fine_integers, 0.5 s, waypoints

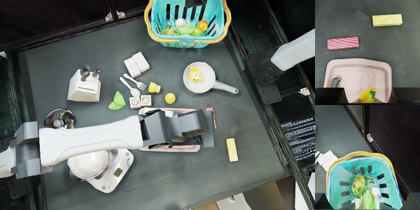R 278 -253 191, 34 55 -76, 85 -53 0, 44. L -91 -88 50, -15 -46 -88, -95 31 1, 21. Camera -116 -4 723, 21 -8 -97, -34 -94 0
27836,-25278,19055,-23404,-12961,-8549,4391,-9089,-8813,4977,15920,-21828,4018,2061

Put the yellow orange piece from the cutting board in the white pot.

27828,-25269,19065,-23392,-12966,-8576,4520,-8546,-4726,11831,17938,-20209,4773,720
